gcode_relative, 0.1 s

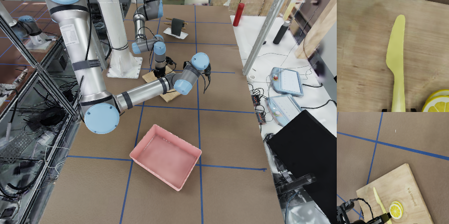R 485 -344 253, -16 55 -82, 23 -79 -57, 36. L 312 -180 32, 0 0 -100, 80 -60 0, 35. Camera 434 -1137 996, -4 57 -82, 100 7 0

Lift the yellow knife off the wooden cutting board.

T1 G91 G1 X0.0 Y0.0 Z0.0 A0.0 B0.0 C0.0 S36.3
T2 G91 G1 X-0.1 Y0.1 Z2.0 A0.0 B0.0 C0.0 S0.0
